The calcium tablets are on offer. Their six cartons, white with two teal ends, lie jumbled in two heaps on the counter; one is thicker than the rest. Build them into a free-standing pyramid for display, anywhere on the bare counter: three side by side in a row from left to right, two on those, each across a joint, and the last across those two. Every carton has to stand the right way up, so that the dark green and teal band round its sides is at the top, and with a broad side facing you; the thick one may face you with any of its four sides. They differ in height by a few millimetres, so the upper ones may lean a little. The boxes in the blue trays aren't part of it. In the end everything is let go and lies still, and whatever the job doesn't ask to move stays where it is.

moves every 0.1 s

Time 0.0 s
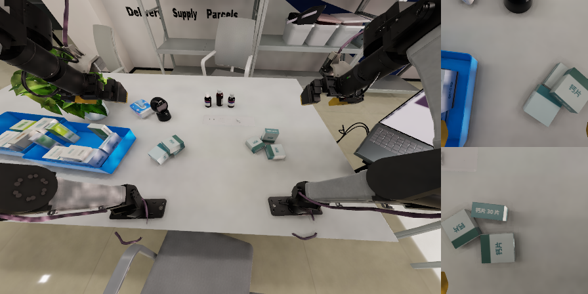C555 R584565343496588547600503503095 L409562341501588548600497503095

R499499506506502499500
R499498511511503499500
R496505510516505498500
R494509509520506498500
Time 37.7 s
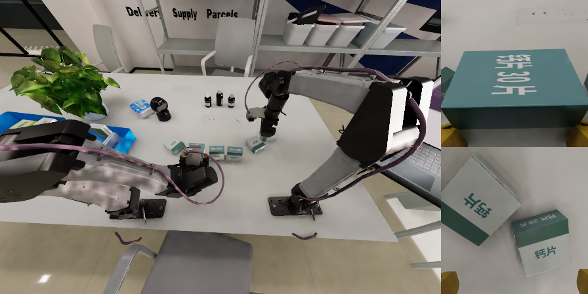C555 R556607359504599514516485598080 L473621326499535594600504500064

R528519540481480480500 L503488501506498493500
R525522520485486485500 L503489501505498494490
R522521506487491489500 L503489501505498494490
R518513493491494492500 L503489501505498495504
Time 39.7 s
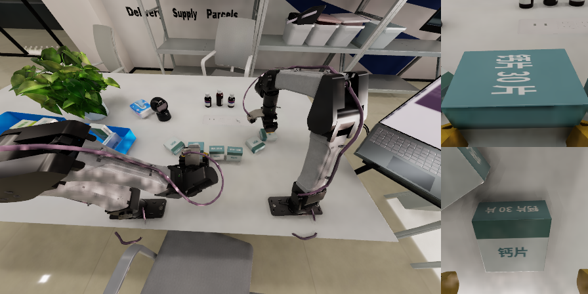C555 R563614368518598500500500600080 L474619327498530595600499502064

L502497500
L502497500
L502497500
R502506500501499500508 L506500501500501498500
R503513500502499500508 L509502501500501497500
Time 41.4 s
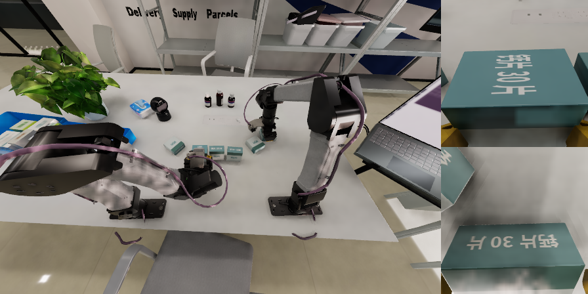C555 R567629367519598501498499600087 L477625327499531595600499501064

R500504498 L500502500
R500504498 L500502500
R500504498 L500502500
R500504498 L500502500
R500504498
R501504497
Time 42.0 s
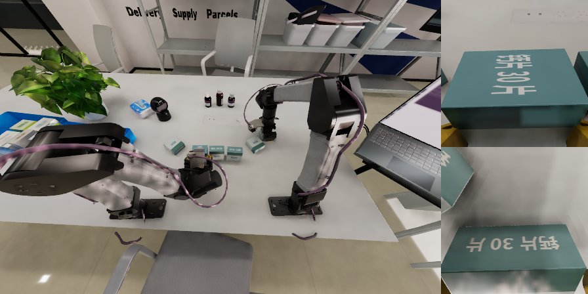C555 R567629367519598501498499600087 L477625327499531595600499501064

R500503498
hold
hold
L499501500500500500490
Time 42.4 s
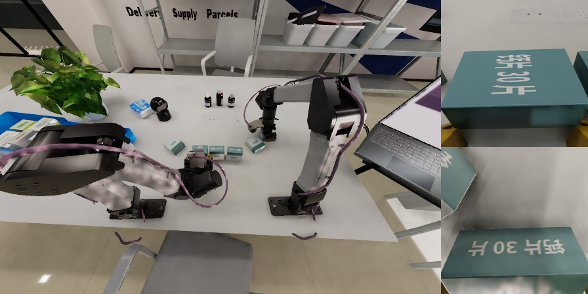C555 R567630367519598501498499600087 L477625327499531595600498501064

L499500500500500500504
R500500500500500500469 L499501500500500500518
R500500499500500500469 L499501500500500500518
R500500499499500500483 L499501500499500501512
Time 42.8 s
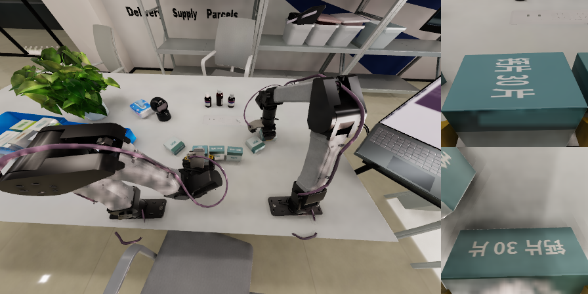C555 R567630367519598501498499600064 L478625327499530595600497502080

R500500499499500500493 L498501499
R500500499499500500493 L498502499
R500500499500500500493 L498502499
hold
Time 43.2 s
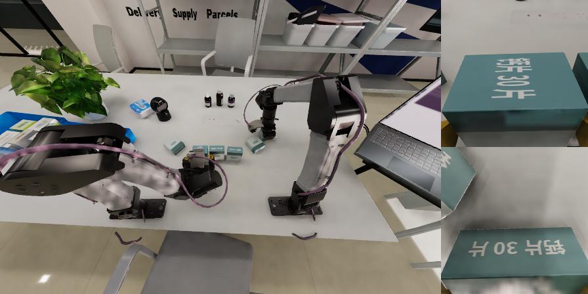C555 R567630367519598501498499600064 L478625327499530595600497502080

hold
L496501497500500503500
L494500495501500504500
R493482499502504504490 L495498492503500503500
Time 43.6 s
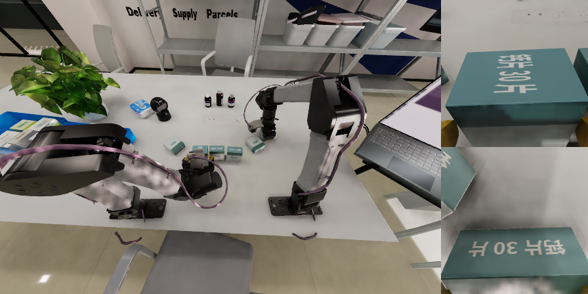C555 R567630367519598501498499600064 L477625326499530595600499501080

R485464500505508508490 L495497491504499502500
R471450494511514514504 L493499489503501505500
R459437492518519520500 L491501488502502508500
R450430488527525527490 L497492485498507511500
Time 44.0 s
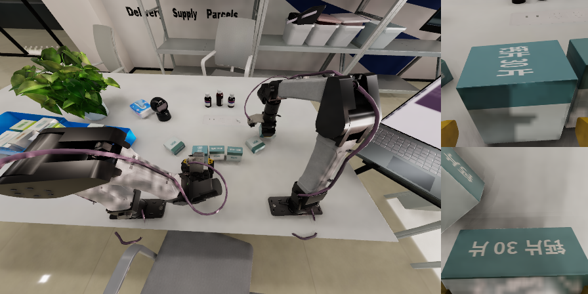C555 R562618365510599510511489599064 L477625322501527596600503498080

R445433484531530532490 L503483482494512512500
R446440482533534535504 L496477487490518517500
R446443484536537538500 L488480493487523523500
R450447486538540538490 L482490495484531532500
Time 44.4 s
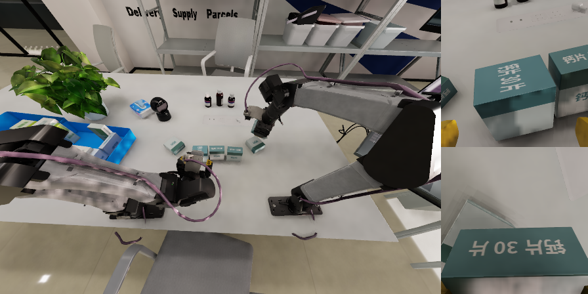C555 R547604353490591539543468584064 L475616318513534593598511482080

R454449489540542538490 L483499495482538539500
R456450492540542539504 L488495497482544539500
R458451494541543541500 L490490499482548536500
R458452493541542543490 L487490500483550536500
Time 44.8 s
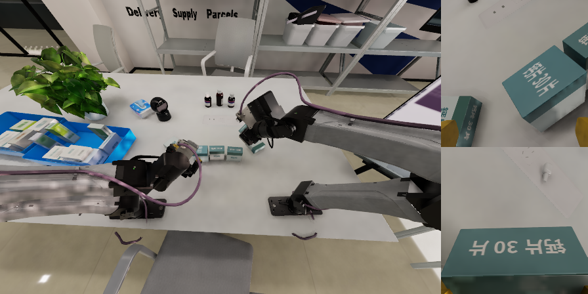C555 R531599343484570570574461555064 L466609322526553581582533452080

R459453491541541545490 L489489499483553535500
R459458487539538545504 L487490499482555536500
R459465484536535544500 L483490500481555536500
R463478485531529538490 L480492502479556536500
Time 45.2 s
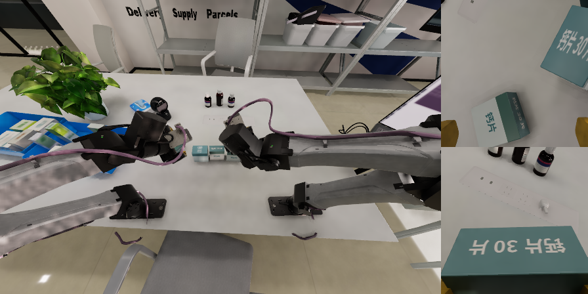C555 R513596335489541591593472524064 L455602330527575560545546423080

R467487486526524534490 L478493505477556535500
R481492493520519527504 L478496508477556534500
R490495497515514521500 L476498510477555533500
R496487501512510517490 L478503513479553530500
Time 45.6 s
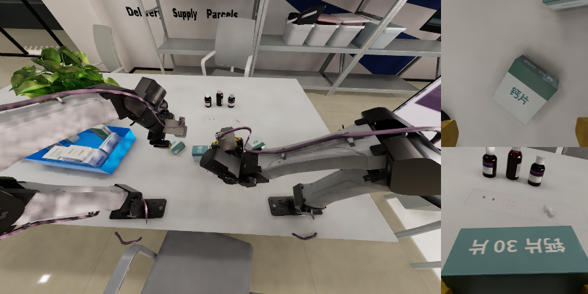C555 R507601332497526597598482508064 L445601340512595530490531406080

R498484501509507514490 L478508518481550529500
R498484500507505511504 L480520516483542524500
R498486500506504509500 L482529513484534520500
R498487500505503508490 L486529504487523513500
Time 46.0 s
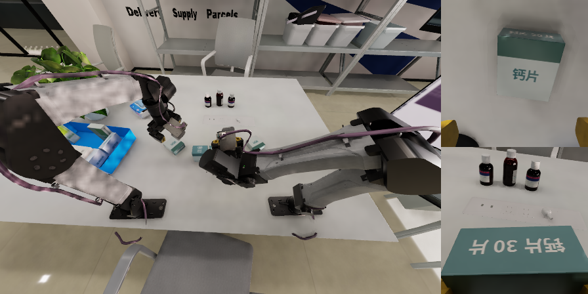C555 R506600332498523597599487505064 L439608348494599512450507414080

R497488500505503508490 L490526498490516508500
R498488499505503507504 L495513496494509502500
R498489499505503507500 L497507496496506500500
R498489499504503507490 L499505496497503498500
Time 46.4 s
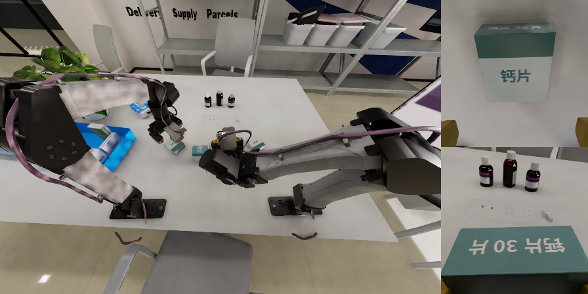C555 R506600332498522598599487505064 L437611349488599508442500419080

R498489499504503507490 L500504496497502498500
R498489500504502506504 L501505496497501497500
R498489500504502506500 L501504495497501497500
R498489500504502506490 L501504495497501497500
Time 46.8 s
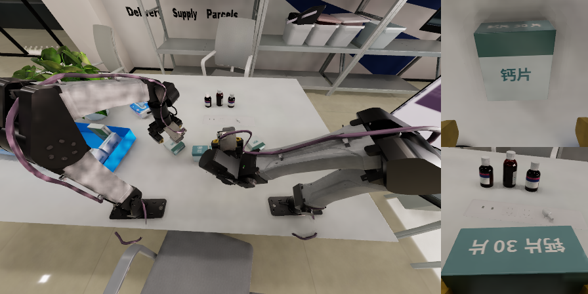C555 R506600332498522598599489504064 L437611349488599509441500419080

R498489499504502505490 L501504495496501497500
R498489499504502505504 L501504495496501497500
R498489499504502505500 L501504495496501497500
R498489499504502505500 L501504495497501497500
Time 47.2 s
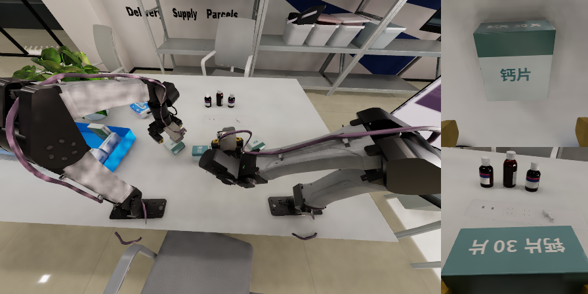C555 R506600332498522598599489504064 L437611349488599509441500419080

R498489499504502505490 L501504495497501497500
R498489499504502505490 L502504495497501497500
R498490500504502505504 L503504495497501497500
R498491501503502505500 L503504495497501497500
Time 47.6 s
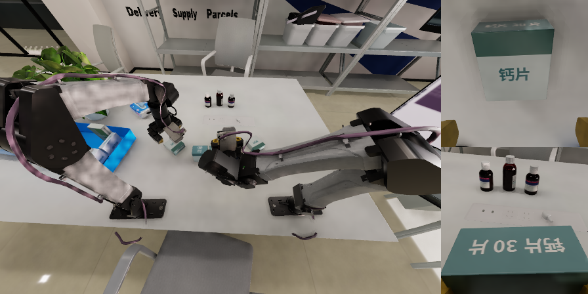C555 R506598332499520598599490503064 L437611349488599508441500419080

R499493501502501504500 L503504495497501497500
R499495500501501503490 L503504495497501497500
R499496500 L503504495497501497500
R499496500501500502504 L502503496497500497500
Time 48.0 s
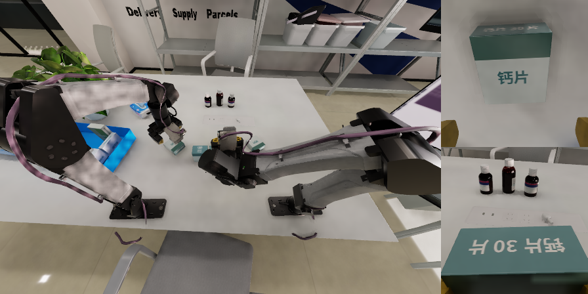C555 R506598332499519598600492502064 L437612348489599507441499420080

R499497500 L502502497498500498500
R499497500501500501490 L501501498
R499497500
R500498500500500501504
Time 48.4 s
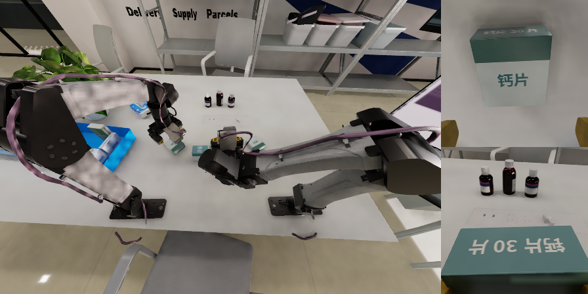C555 R506598332499518598600493502064 L437612348490599507441499419080

hold
R500498500500500500490
R500498500
R500498500500500500504
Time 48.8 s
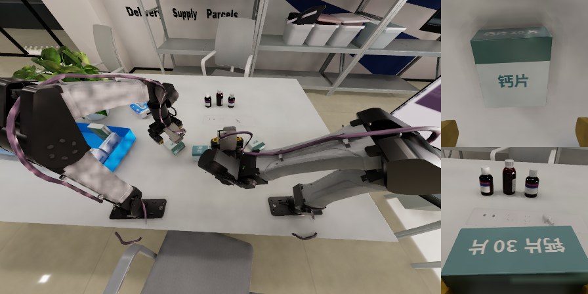C555 R506598332499518598600493502064 L438612348490599507441499419080

hold
R500498500500500500490
R500498500
R500498500500500500504
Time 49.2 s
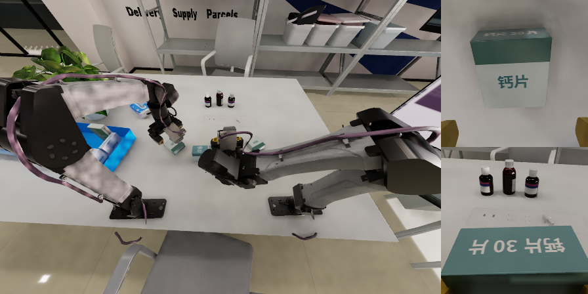C555 R506598332499518598600493502064 L438612348490599506441499419080

R499501500500500501500 L502506504501500498514
R498505501500500502490 L504512509503500496514
R498509501 L504520510503499496508
R499514501500500502504 L504524512504499495500
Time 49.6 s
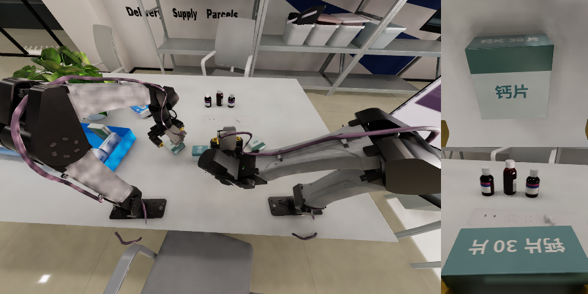C555 R505598332499518598600494502064 L438617347492600505441499419093

R500517501 L503527511504499496500
R501517501499500500490 L502528510504499497500
R500514501 L501524509504500498500
R500512501499500501504 L501520509504500499500
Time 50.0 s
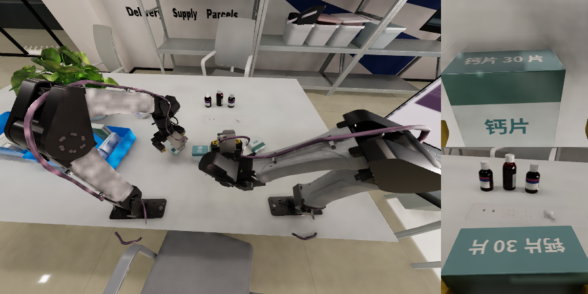C555 R506602332499518598600493502064 L437626347493600503442498419093

R501511500 L499512510504500500500
R501509500500500500490 L498508510504500501500
R500507500 L498504509504500501500
R500506500500500501504 L498502508504500501500
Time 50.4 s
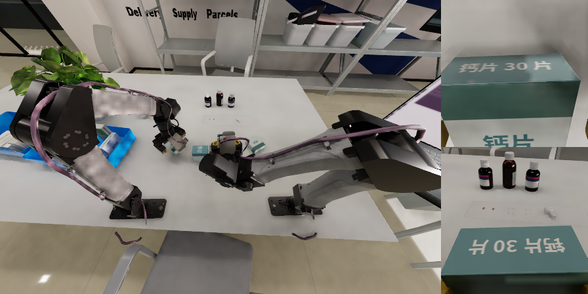C555 R506603332499518598600493502064 L437629348493600504442499419093

R500505500 L498500507503500501500
R501505500500500500490 L498500507503499501500
R501505500 L498500506503499501500
R501505500500500500504 L498500506503499501500
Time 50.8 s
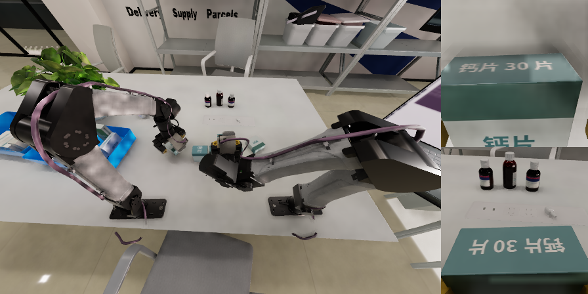C555 R505603332499518598600494502064 L437629348493600504442499419093

R501505500 L498499506503499501500
R501505500500500499490 L498499506503499501500
R501505500 L498499506503500501500
R501505500500500499504 L498499506503500501500
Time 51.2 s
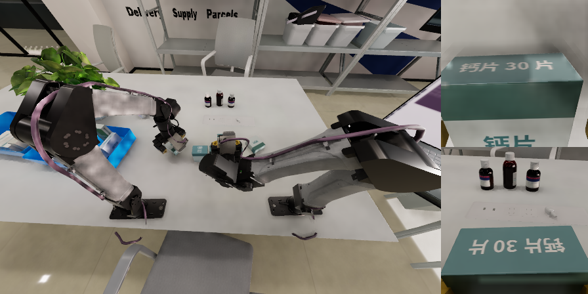C555 R505604332499518598600494502064 L437629348493600504442499419094

R501505500 L498499506503500501500
R501505500 L498499506503499501500
R501505500500500499490 L498499506503499501500
R502505500 L498499505503499501500
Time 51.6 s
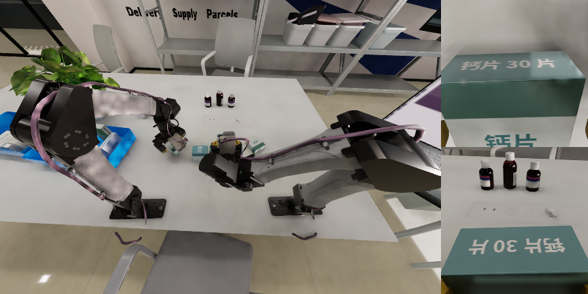C555 R505604332499518598600494502064 L437629348493600504442500419094

R502505500499500499504 L499499505
R502504500 L499499504
R501504500500500499490 L498499504
R501504500 L498499504
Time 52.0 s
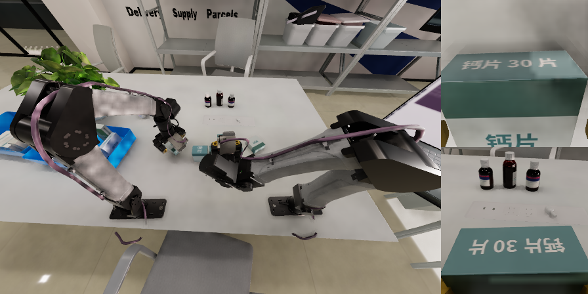C555 R505604332499518598600494502064 L437629348493600505442500419094

R501504500500500499504 L499499504
R501504500 L499499504
R501504500500500500490 L498499504
R501504500 L498499504
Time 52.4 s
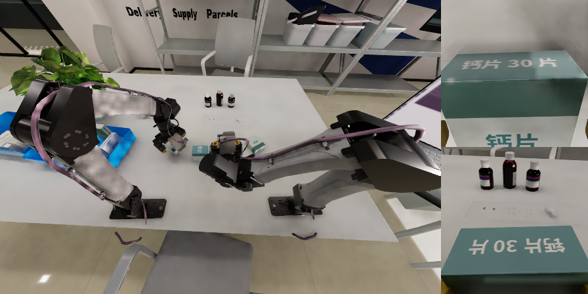C555 R505604332499518598600494502064 L437629348493600505442500419094

R501504500500500500504 L499499504
R501504500 L499499504
R501504500500500499532 L499499504502500501463
R501504500499500499531 L498499504502499501463
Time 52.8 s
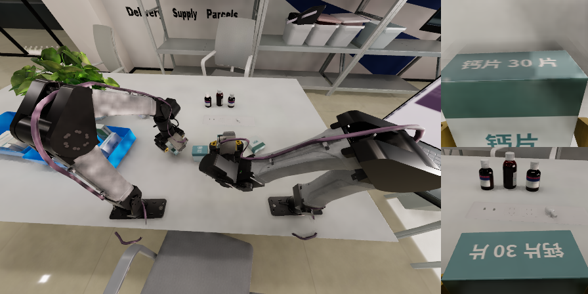C555 R505604332499518598600494502084 L437629348493600505442500419071

R501504500499500499519 L499499504502499501479
R501504500 L499499503502500501493
R501504500 L499499503502500501493
R501504500 L499499504502500501494
R501504500 L499499504
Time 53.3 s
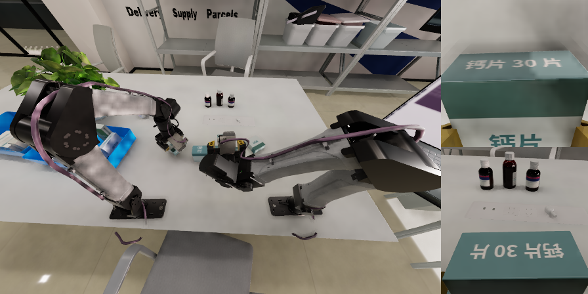C555 R506604332499518598600494502094 L437629348493600505442500419064

R501504500 L499499504
R500499496500499501500 L499499504
R500494493500497503500 L499499504
R501492488501496503500 L496479506507493504490
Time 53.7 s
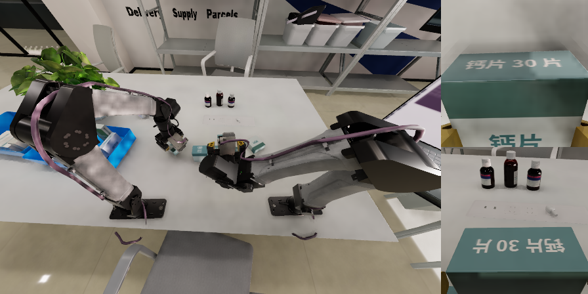C555 R505604331498518598600494503094 L437629349493600505442500419064

R502490486501495504500 L493460507511486507490
R507494484500495501500 L495441503524476507504
R512500483499496498500 L499427499535469506500
R511493480496494494500 L507428492546463497500
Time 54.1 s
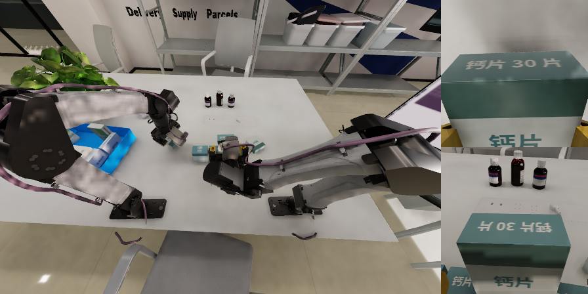C555 R507603326492519598599493509094 L436614349485595526457518411064

R508484478493492492500 L509439488550459490490
R520480484487488490500 L511453488551457480490
R531480490480484490500 L517456494553457472504
R543489496476480490500 L521459497552459463500
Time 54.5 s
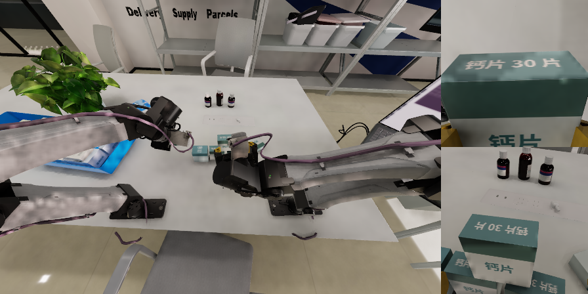C555 R513594321482529594598492521094 L442603339483578560490559420064

R548501499474477488500 L523460499552461456500
R547514502476476487500 L526462500549464449490
R542519503477475489500 L529462499547466444490
R534522502480475491500 L532462499544469438504
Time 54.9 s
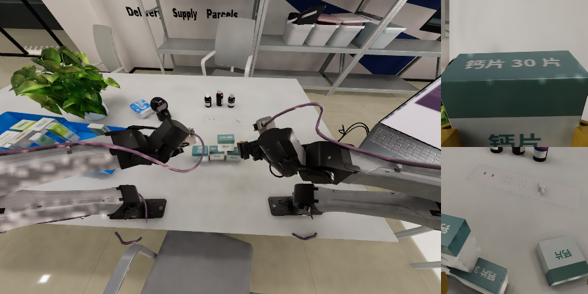C555 R533592326475548584595495531094 L452599335490555583535580452064

R526523499482475493500 L534463498542472434500
R517523497485473494500 L537464496538475429500
R512523498487473496500 L540466494536478426490
R513522504490476498500 L543473492531482426490
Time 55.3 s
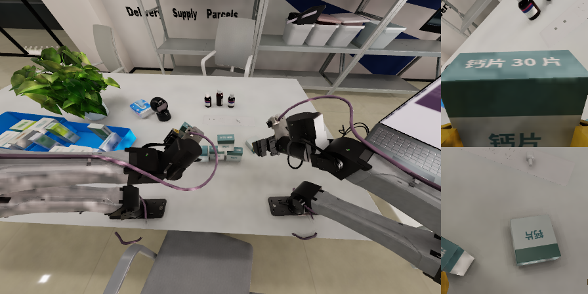C555 R547599330472562573592495540094 L466596332499530595581557483064

R515521511493479499500 L544479491527484428504
R513531515493483500500 L541490492521488438500
R511539518493486501500 L538499493516490448490
R498536514495487502500 L525504495511493462490
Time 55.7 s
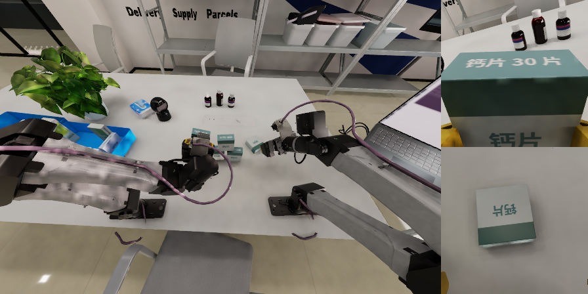C555 R558612334473575561590498543094 L480601329501515599598518496064

R489525511498487503500 L517504496508494473504
R485507509503489504500 L508495498506495480500
R487494509506492505500 L503490499505496485490
R489490507507494505500 L502487499504497487490
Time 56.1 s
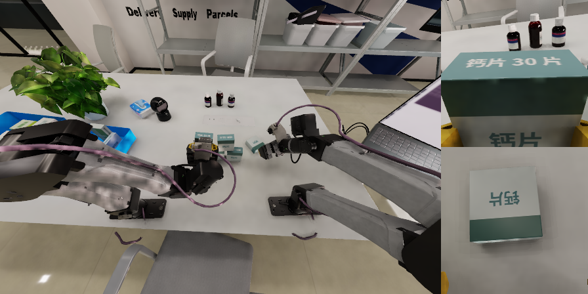C555 R558619336470577556588499548094 L484603329501512599600506499064

R490492505505494505500 L501488499504497489504
R490493503504495505500 L501490498503498491500
R491494502504495505500 L500491498503498492490
R491494502503495504500 L500491498503498493490
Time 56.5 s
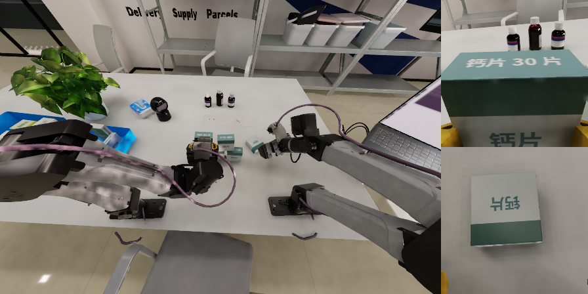C555 R557618336469577557587499549094 L484602329501511599600503499064

R491494502503495504500 L500492498503498493504
R491494501503495504500 L500492498503498494500
R492494502503495504500 L500493498502498495490
R492494502503495504500 L500494498502498495490
